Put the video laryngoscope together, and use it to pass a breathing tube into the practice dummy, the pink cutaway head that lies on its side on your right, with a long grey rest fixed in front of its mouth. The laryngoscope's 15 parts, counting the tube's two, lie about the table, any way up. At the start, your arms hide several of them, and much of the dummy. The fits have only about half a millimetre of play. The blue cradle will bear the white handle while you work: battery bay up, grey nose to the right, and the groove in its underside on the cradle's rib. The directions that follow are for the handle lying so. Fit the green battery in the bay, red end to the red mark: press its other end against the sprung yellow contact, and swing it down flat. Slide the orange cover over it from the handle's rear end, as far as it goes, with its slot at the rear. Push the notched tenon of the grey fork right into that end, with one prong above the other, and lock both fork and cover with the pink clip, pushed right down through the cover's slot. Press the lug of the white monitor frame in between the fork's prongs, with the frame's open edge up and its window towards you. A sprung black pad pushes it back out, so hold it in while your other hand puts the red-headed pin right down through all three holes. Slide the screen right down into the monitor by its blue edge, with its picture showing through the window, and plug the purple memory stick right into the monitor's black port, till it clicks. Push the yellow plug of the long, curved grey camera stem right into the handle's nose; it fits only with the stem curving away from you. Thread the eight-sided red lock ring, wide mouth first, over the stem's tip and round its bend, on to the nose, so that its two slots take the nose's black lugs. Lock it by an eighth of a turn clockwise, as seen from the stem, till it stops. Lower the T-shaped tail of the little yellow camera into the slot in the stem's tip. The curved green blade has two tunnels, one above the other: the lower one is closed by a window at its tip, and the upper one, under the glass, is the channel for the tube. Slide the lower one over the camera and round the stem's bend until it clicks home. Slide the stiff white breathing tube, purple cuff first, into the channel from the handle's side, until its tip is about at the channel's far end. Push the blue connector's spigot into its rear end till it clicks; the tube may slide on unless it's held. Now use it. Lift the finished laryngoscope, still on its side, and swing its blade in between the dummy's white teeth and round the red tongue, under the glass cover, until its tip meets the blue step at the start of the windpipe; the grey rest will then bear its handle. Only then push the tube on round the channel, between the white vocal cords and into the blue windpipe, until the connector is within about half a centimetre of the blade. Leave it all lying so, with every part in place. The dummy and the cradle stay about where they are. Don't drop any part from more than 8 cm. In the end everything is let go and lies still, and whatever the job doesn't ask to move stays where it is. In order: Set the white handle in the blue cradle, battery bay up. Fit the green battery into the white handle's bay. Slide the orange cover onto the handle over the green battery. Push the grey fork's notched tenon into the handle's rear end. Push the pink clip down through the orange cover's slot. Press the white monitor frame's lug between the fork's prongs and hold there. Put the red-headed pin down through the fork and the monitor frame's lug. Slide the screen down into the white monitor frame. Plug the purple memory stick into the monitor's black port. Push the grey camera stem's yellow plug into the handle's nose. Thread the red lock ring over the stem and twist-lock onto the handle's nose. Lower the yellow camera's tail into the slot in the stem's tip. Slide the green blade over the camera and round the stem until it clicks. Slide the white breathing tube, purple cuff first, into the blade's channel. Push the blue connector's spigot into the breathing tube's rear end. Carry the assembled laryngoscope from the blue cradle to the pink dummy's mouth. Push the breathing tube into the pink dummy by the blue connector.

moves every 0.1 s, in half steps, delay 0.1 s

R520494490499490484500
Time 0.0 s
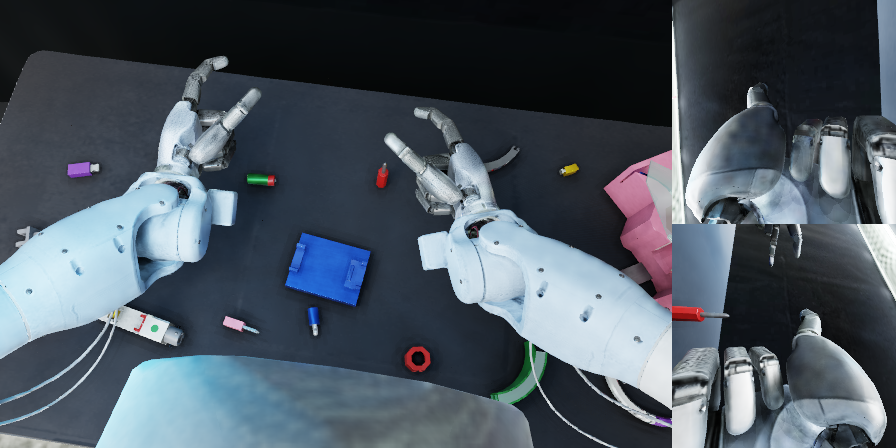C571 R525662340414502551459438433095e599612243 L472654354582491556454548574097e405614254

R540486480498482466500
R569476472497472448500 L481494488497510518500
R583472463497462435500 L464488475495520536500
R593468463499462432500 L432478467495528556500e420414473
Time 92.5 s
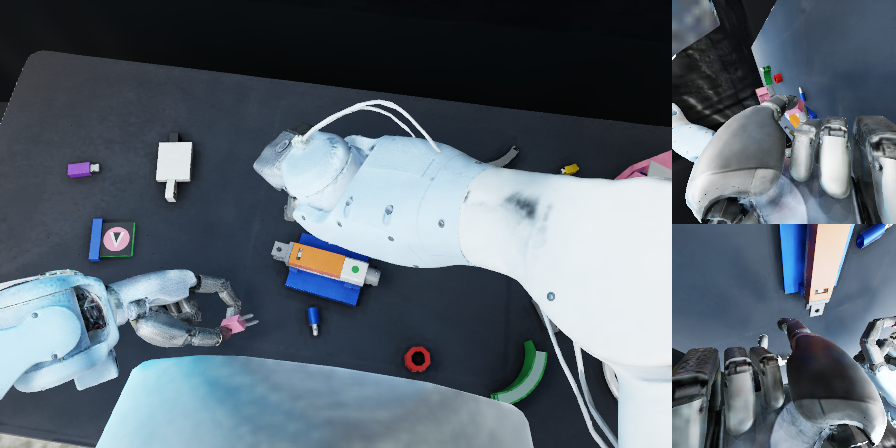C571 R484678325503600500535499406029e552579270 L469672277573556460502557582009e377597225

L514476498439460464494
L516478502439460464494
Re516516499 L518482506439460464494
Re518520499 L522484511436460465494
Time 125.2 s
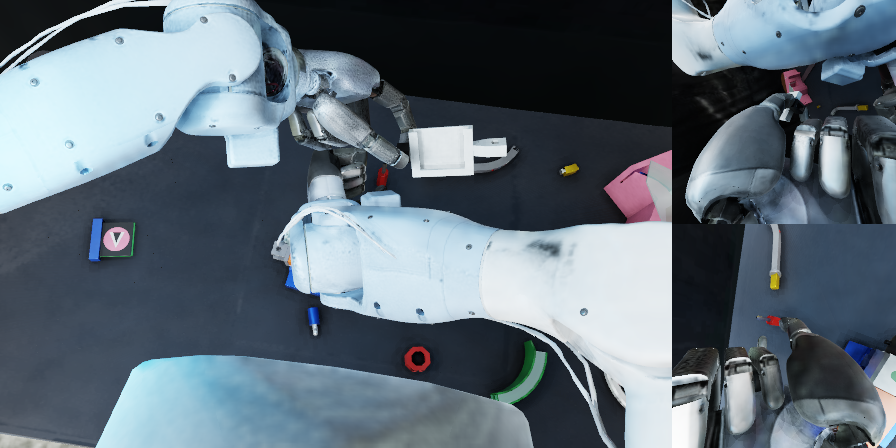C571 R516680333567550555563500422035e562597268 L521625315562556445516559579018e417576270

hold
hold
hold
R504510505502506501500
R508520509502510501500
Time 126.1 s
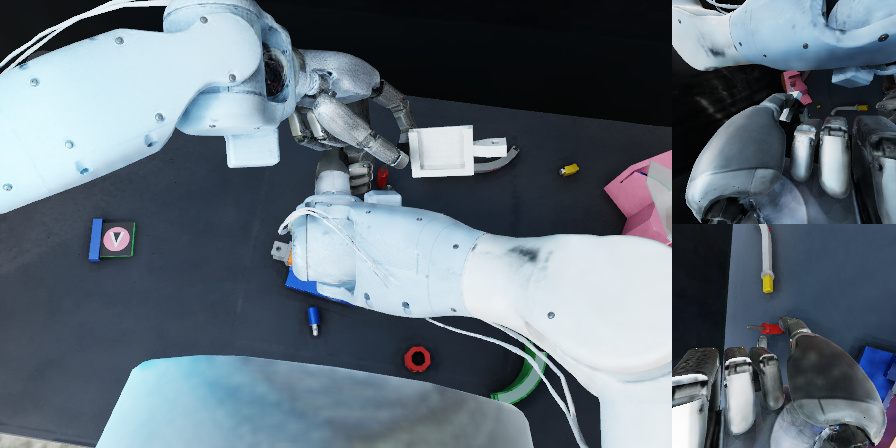C571 R519686336572550548555501416035e559603267 L521625315562556445516559579018e417576270

R506512502500500500483
R500504500500500500483
R500500500500500500493
hold
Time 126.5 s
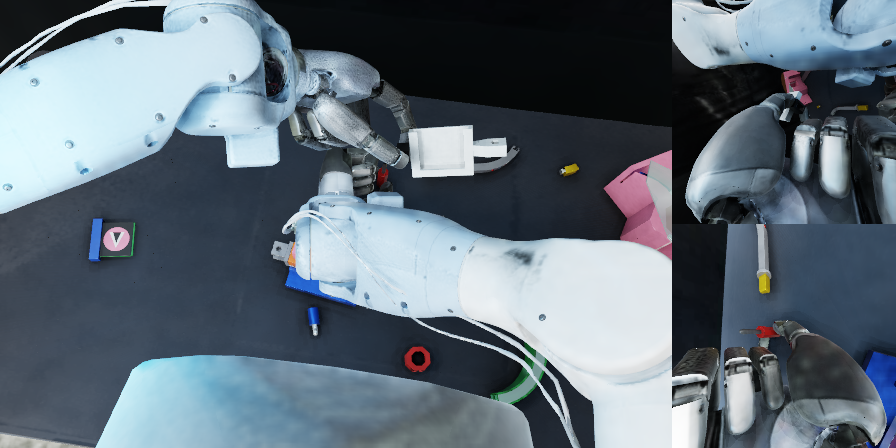C571 R520689337573550547554501416016e558605266 L521625315562556445516559579018e417576270

hold
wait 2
R500500500500500500483
R500500500500500500483
R500500500500500500490
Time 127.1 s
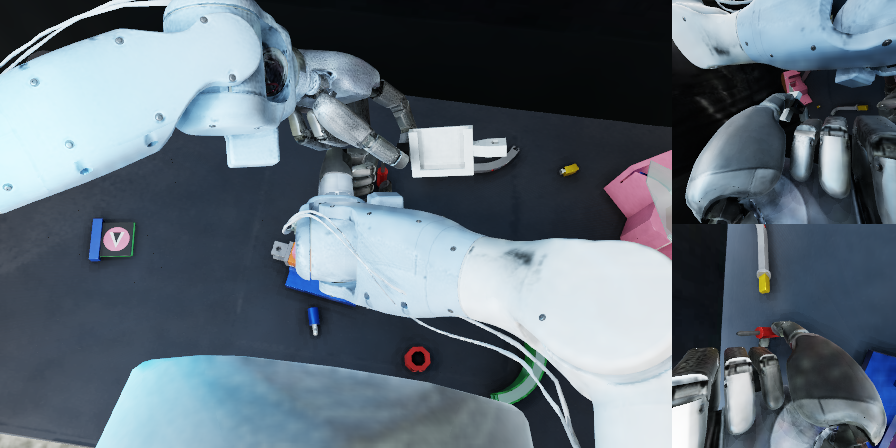C571 R520689337573550547554501416012e558604266 L521625315562556445516559579018e417576270

R500500500500500500490
R500500500500500500490
R500490500
R500478500
R502470501
R502468501
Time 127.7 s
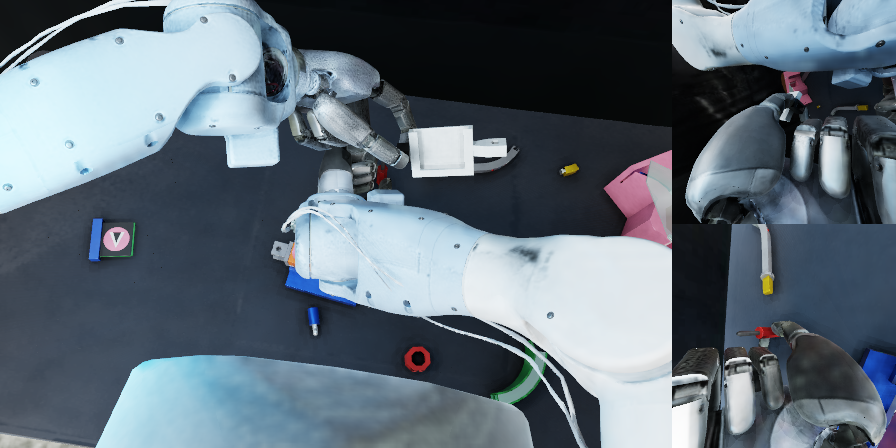C571 R520686337573550547554501416012e559603267 L521625315562556445516559579018e417576270

R502474501
R502480501
R501490498
hold
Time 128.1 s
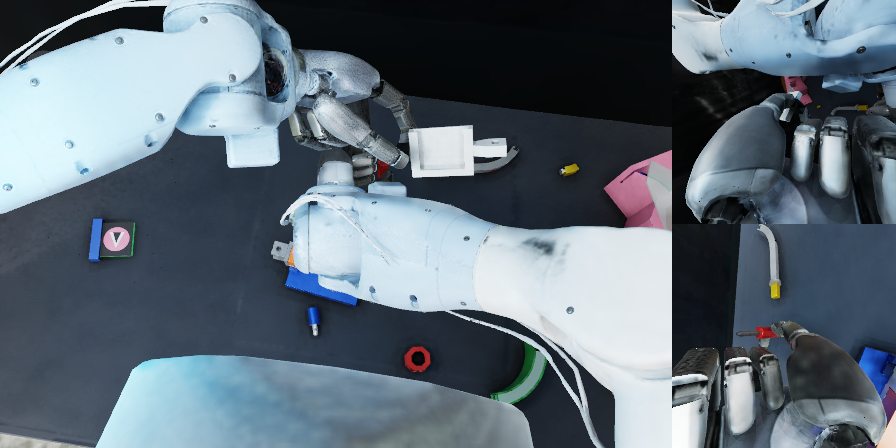C571 R520681337573550547554501416012e561600267 L521625315562556445516559579018e417576270

hold
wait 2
R508490473493502512490
R513478447488504523490
R523466422484506538490
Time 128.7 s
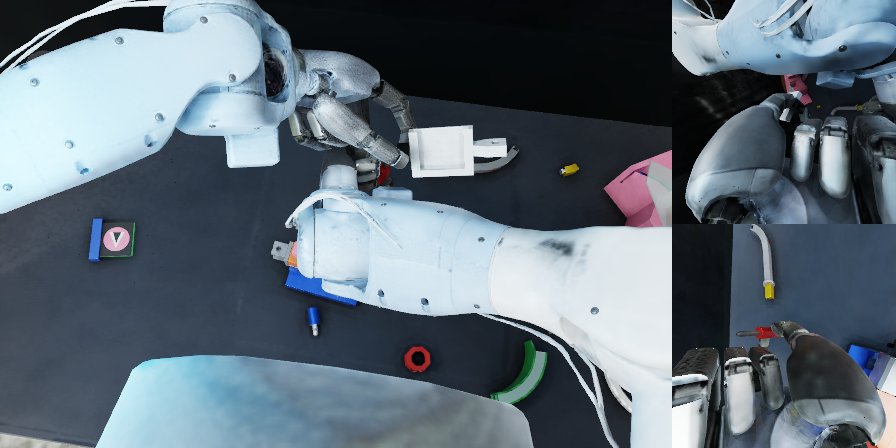C571 R521679332570556544553501415012e567598266 L521625315562556445516559579018e417576270

R527462400478508549490
R534472405476510552490
R535482416476510555490
R538494426474510558490e612506404
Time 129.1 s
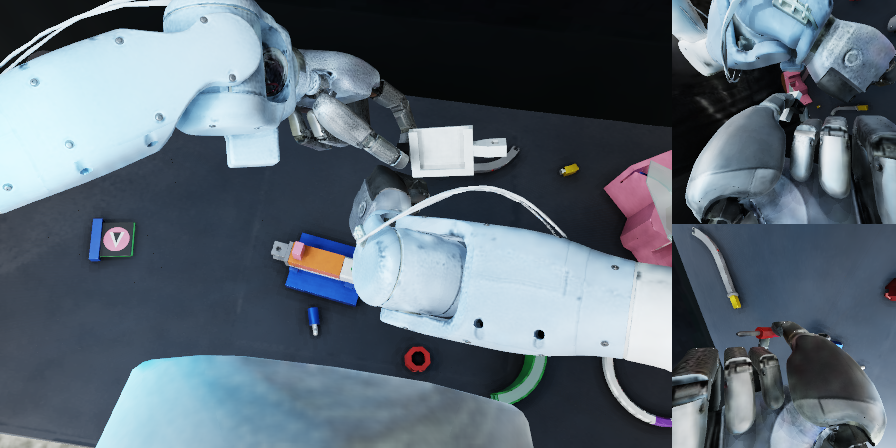C571 R526673313546584529547505412012e592594256 L521625315562556445516559579018e417576270

R542502431473510560490e599508395
R545512437473510560490
R543516443473510560490
R542526454473510560490
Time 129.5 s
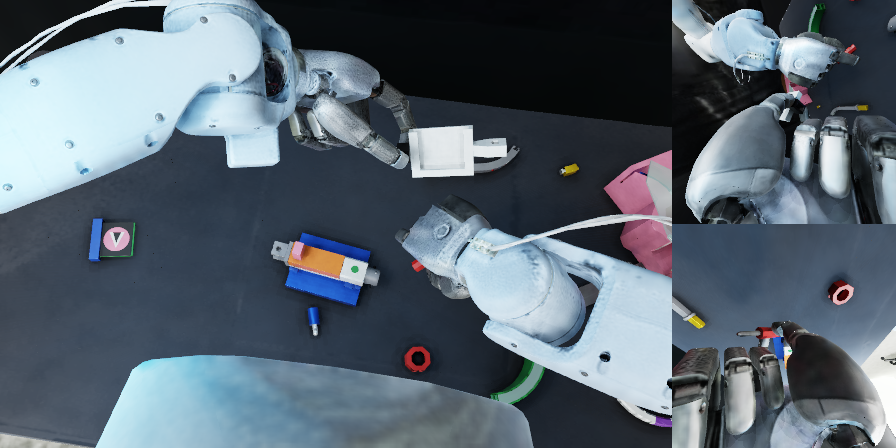C571 R533674300511599511540506408012e610595237 L521625315562556445516559579018e417576270

R544536465473510560490
R542546484476510552490
R540552497478508546490
R524542501485504534490
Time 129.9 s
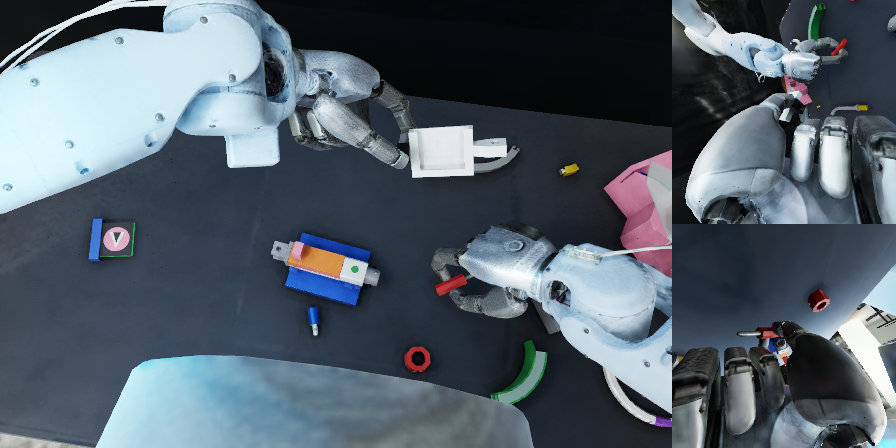C571 R542681293469595492531502405012e616596225 L521625315562556445516559579018e417576270

R516532502490504523490
R506516502495502514490
R500506500
R499500502
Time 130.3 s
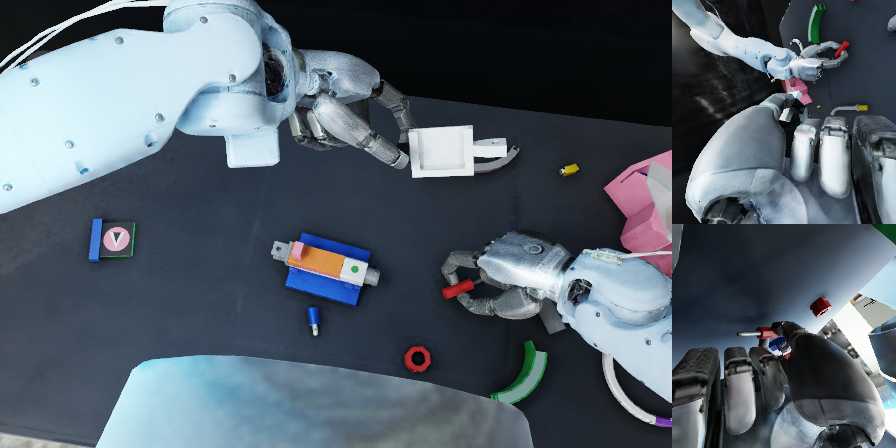C571 R546688293451586485528499404012e614601227 L521625315562556445516559579018e417576270

hold
hold
R500506500
R500514500501500498490
R498516499
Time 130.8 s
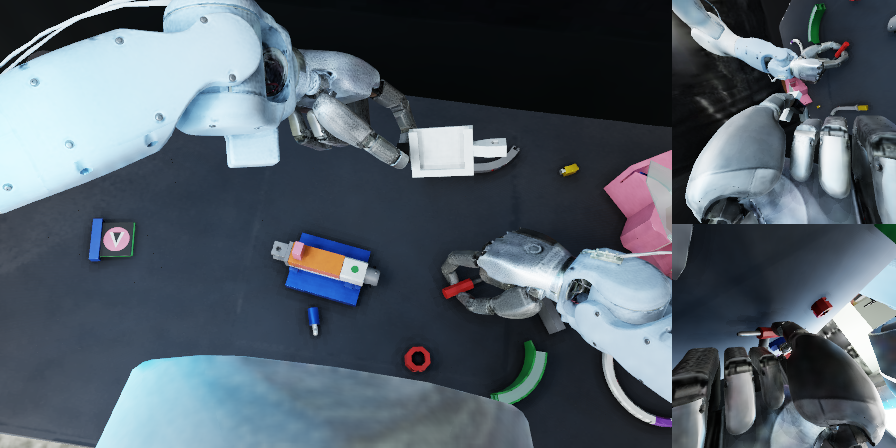C571 R546689293451586485528500404012e614601227 L521625315562556445516559579018e417576270

R500518500
R500510500
hold
hold
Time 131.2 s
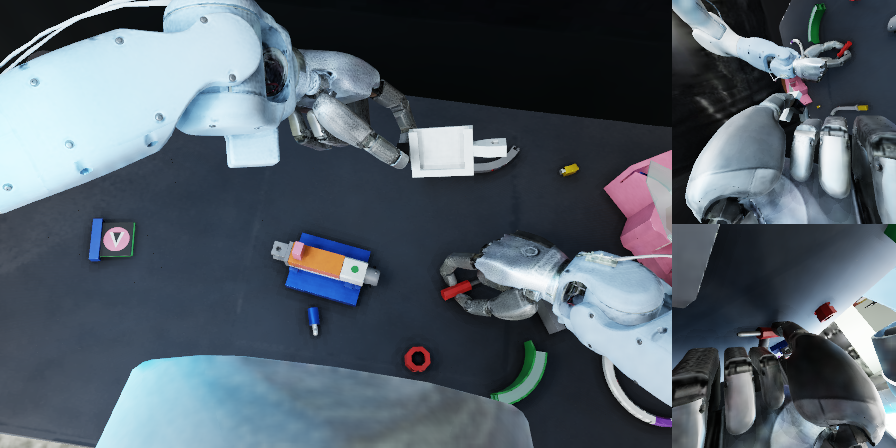C571 R546692293451586486528500404012e613602228 L521625315562556445516559579018e417576270

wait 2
R500502500498502499517
R500500500498502499517
R501500498500500500513
hold
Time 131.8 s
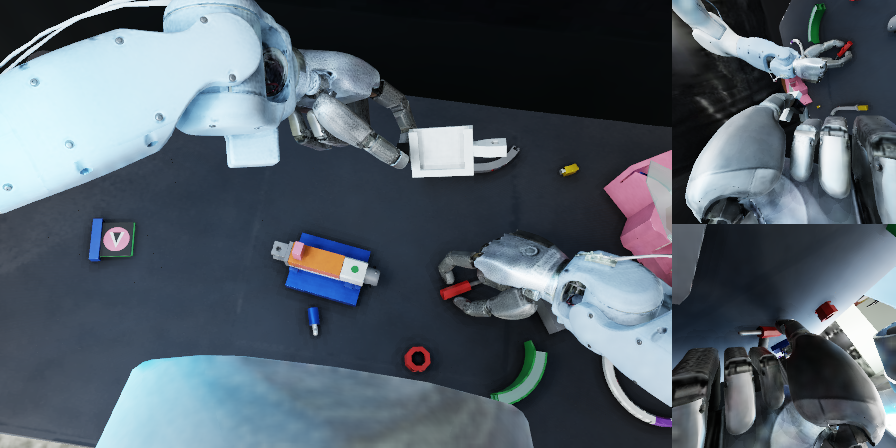C571 R546692293452586486527499404023e613602228 L521625315562556445516559579018e417576270

hold
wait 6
R506484502
R510468503
R508456506504500491500
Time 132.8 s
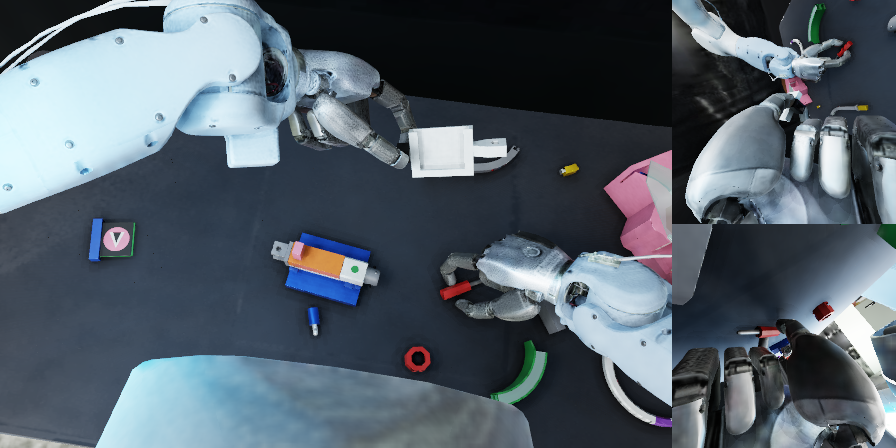C571 R547690293452586485528499404024e614601227 L521625315562556445516559579018e417576270

R506454505507500480500
R498468503512498464500
R487486500517496448500
R480492497521496443506
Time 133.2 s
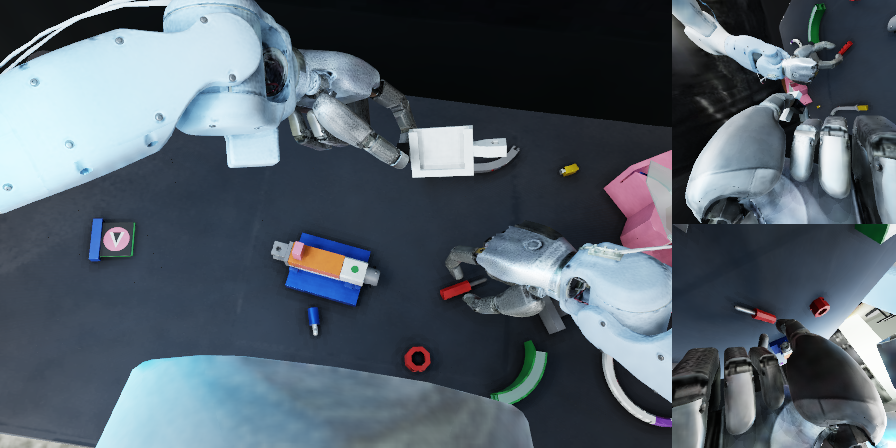C571 R547683293472595491529499404024e616596225 L521625315562556445516559579018e417576270

R480492497521496443506
R478492496521496443507
R477494498520496440500
R478494496517496448500
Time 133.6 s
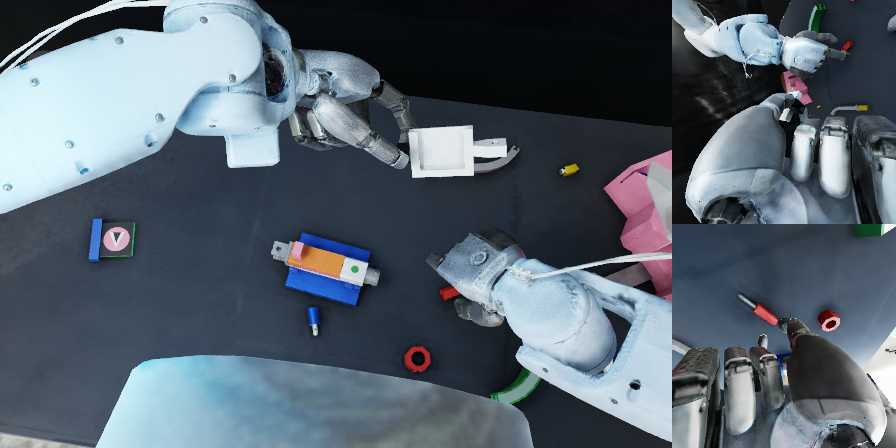C571 R544682292516599505531500405031e614596230 L521625315562556445516559579018e418576270

R480494497517496455500
R485496496512496467500
R485498496507496478500
R493500500504500488500
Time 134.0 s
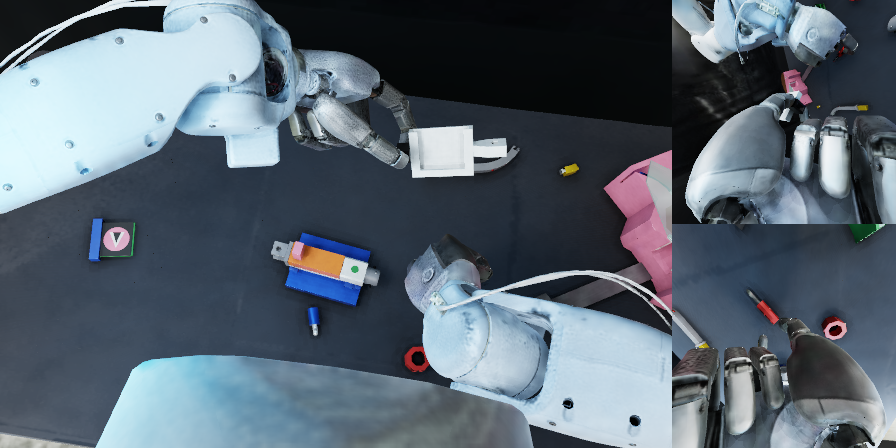C571 R541681291544588516534500406032e607601239 L521625315562556445516559579018e418576270

R497502498e499520492
hold
hold
hold
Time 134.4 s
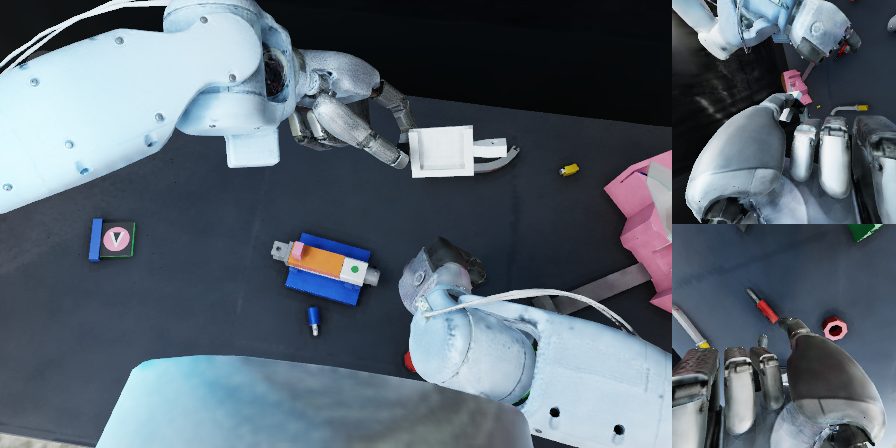C571 R540681291547586517534500406032e606607238 L521625315562556445516559579018e418576270

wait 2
R503510500
R506520502
R509532502499498502500
R510540503
R510532503e500518487
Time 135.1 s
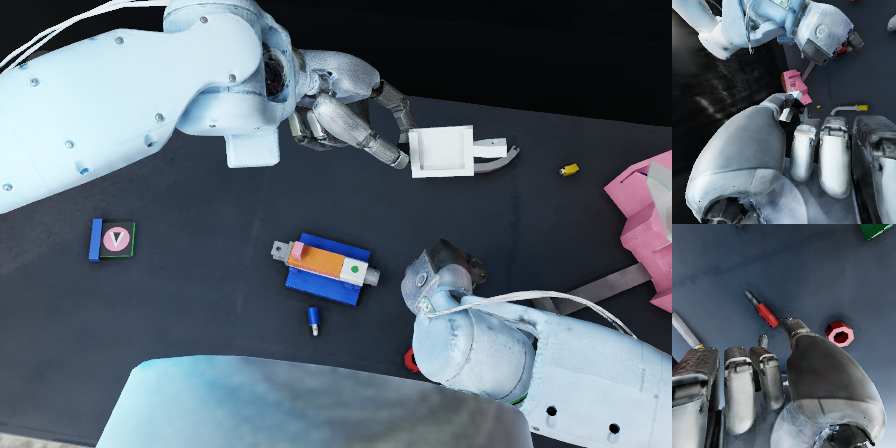C571 R542686292547587517534500406032e606607237 L521625315562556445516559579018e418576270

R506524502e500518487
R506516499500500500483
R500508500500500500483
R498504499499500502476
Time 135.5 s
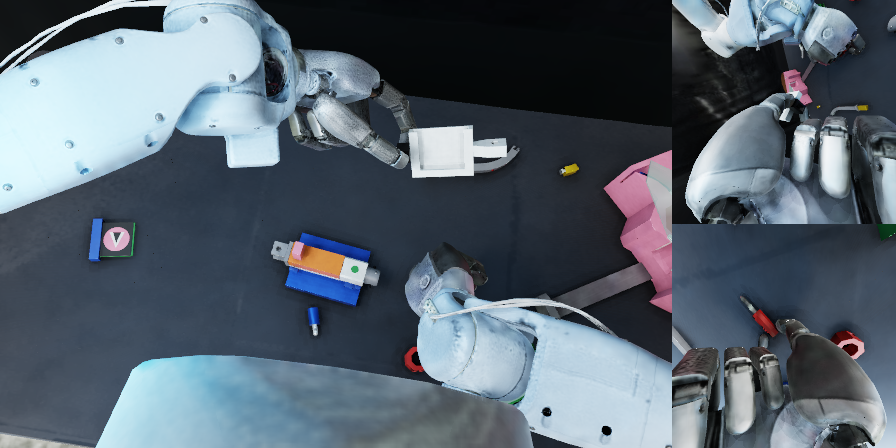C571 R543690292547587517534500406021e606610236 L521625315562556445516559579018e418576270

R498502499499500502485
R500500500500500500490
R500500500500500500490
R500500500500500500490
R500490500
R500480500
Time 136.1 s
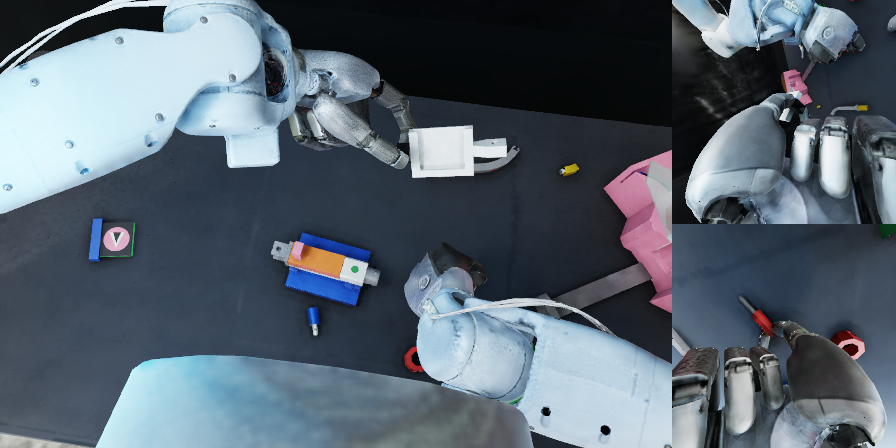C571 R543690292547587517534500406012e606610236 L521625315562556445516559579018e418576270

R500472500
R501466498
R501472498
R502482501
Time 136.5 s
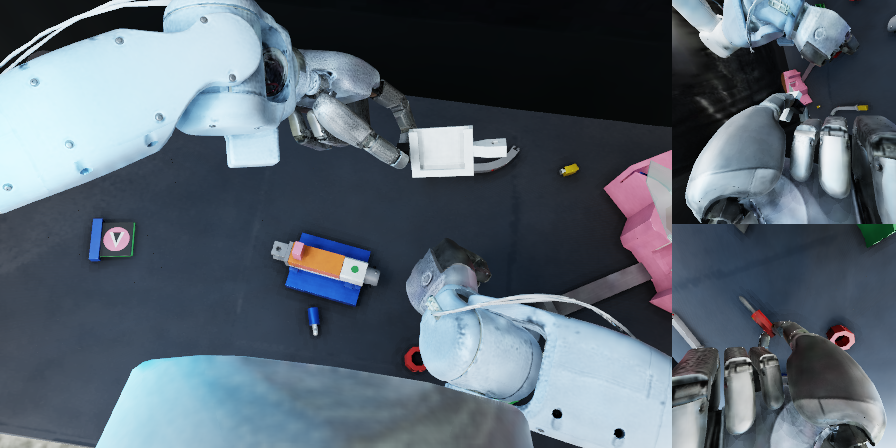C571 R543685292547587517534500406012e607608235 L521625315562556445516559579018e418576270

R500492500
hold
hold
hold
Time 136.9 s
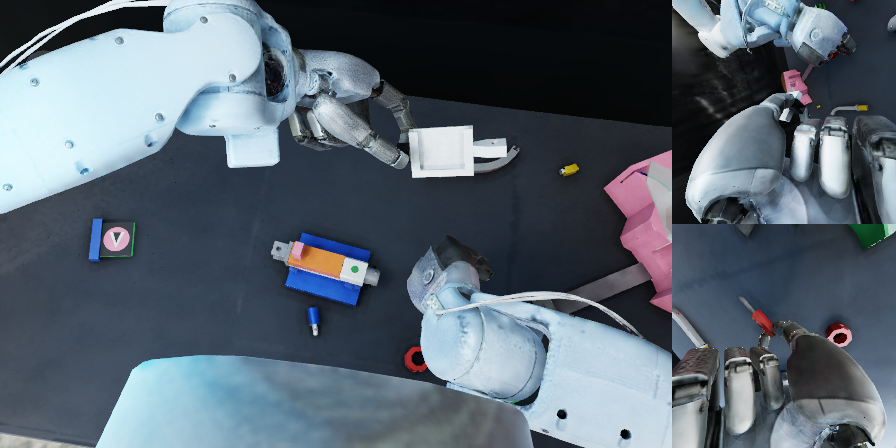C571 R543683292547587517534500406012e608607235 L521625315562556445516559579018e416576269

L469504502504500501490
L439508504507502500490
L401510508509500502490
L378512508512500501490
R485480516490500517490 L367512510514500501490
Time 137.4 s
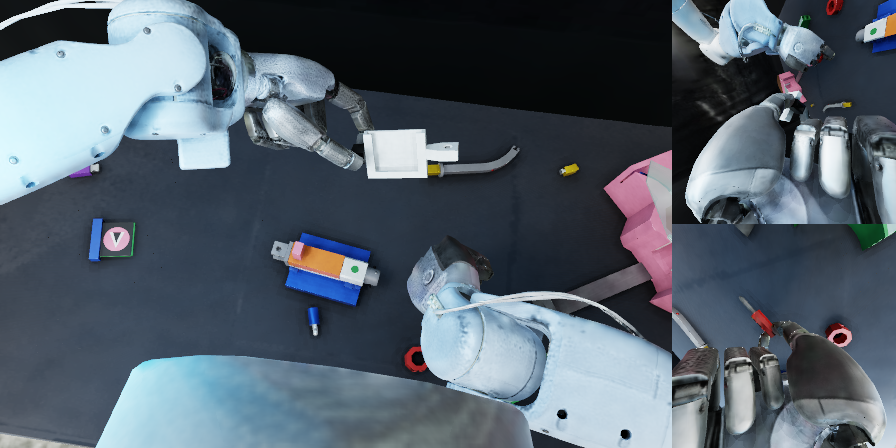C571 R543683292547587517534500406012e608607235 L506627316561560448517554582018e407575265

R468462533480502533490 L368514508513502502490
R447438553473504552490 L374524508515502504490
R431426561466506565490 L380534507518502503490
R415428559473510570490 L386554502520502503490
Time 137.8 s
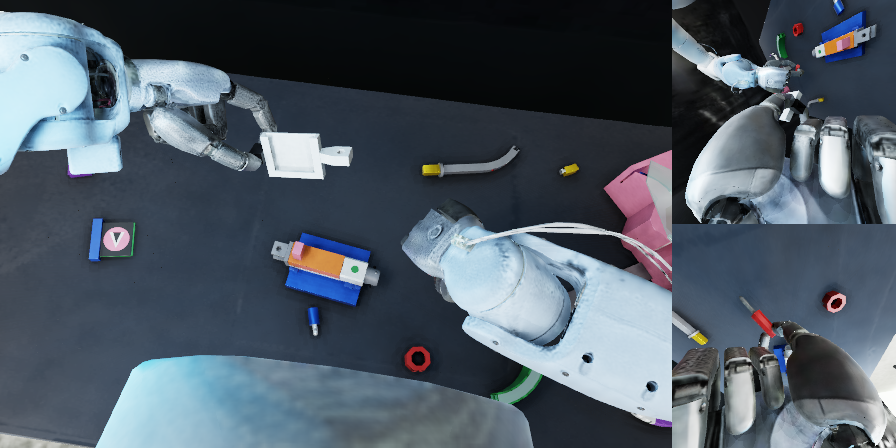C571 R534674300519598500533493406012e608604237 L479631318559567455518544588018e393576254

R404438548477512570490 L393568499523502502490
R395452536484516568490 L400580497525502504490
R388458533489520567490 L400584497526502505490
R384462528490522570490 L416590495525502504490
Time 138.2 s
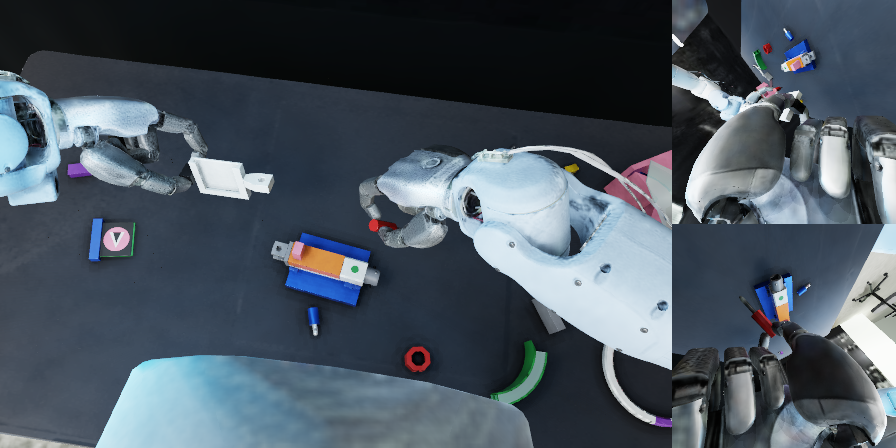C571 R513661309466593486526495404012e603607241 L457646317556576466519528594018e385580245

R382460527490524570490 L433592492525504504490
R392474517490522563490 L471600488525504504490
R401484508492518557490 L502606487523502502490
R433514482495512536490 L529600484520504503490
